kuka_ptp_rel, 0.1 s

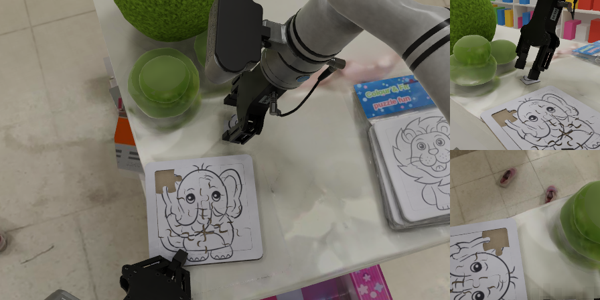R joints 83 99 -81 -22 -126 -83 125, 495 -48 27, 12 35 -93, 94 -33 0, 45. L joints 13 -108 107 116 115 45 -133, 344 66 13, 61 -65 -45, -73 -69 0, 0. Camera 125 79 839, 37 -12 -92, -30 -95 0

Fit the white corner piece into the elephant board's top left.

R: PTP_REL {A1 0.37, A2 0.17, A3 0.10, A4 1.89, A5 0.14, A6 0.89, A7 -1.59}
R: GRIP(45.2)
